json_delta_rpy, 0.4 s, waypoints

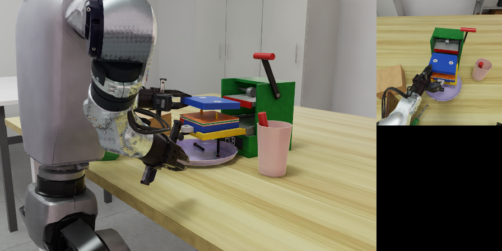R 126 -175 74, 83 23 -50, -48 -14 -87, 8. L 328 71 140, 93 -35 -7, 7 -2 100, 16. Camera -265 -676 291, 61 76 -22, 78 -62 0

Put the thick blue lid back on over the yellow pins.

{"right": {"position": {"x": -0.1, "y": -0.1, "z": -0.2}}, "left": {"position": {"x": -1.7, "y": 0.6, "z": -1.7}, "rotation": {"roll": -0.2, "pitch": 0.1, "yaw": 0.1}, "grip": 0.00}}
